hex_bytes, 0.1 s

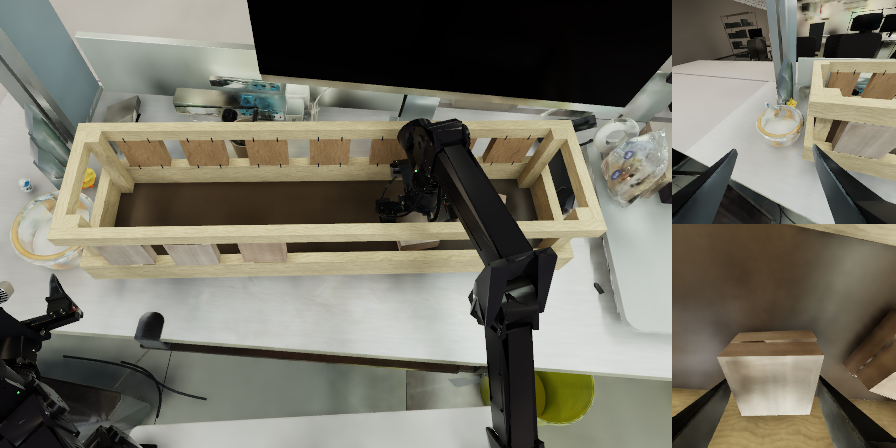R 180 817 423, 1 100 -8, 98 0 17, 87. L -460 706 243, -30 25 92, 95 1 31, 86. Camera 892, 3 89 46, 100 -3 0

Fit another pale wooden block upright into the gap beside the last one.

7F07FB80481A7E87EF002800800800800800800002
